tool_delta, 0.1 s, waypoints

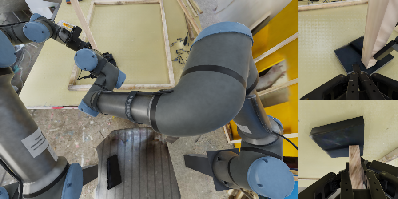R -264 594 502, -18 73 66, -96 0 -27, 25. L -284 637 538, 77 63 -12, -11 -5 -99, 0. Camera 648, 5 93 38, 100 -5 0

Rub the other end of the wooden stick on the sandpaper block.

R502503500500500500475 L499502502500500500500
